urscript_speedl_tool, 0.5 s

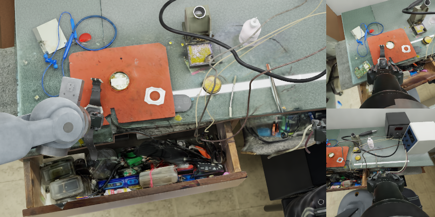R 348 990 252, -3 88 47, 100 0 7, 20. L -177 1085 288, 6 95 30, 98 0 -18, 38. Camera 1132, 0 96 27, 100 0 0

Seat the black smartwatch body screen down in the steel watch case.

speedl(in_tool([0.000, 0.000, 0.000, 0.00, 0.00, 0.00]), a=5) # right
rq_move(206) # right
speedl(in_tool([0.005, -0.008, 0.021, 0.22, -0.26, 0.08]), a=5) # left
rq_move(185) # left
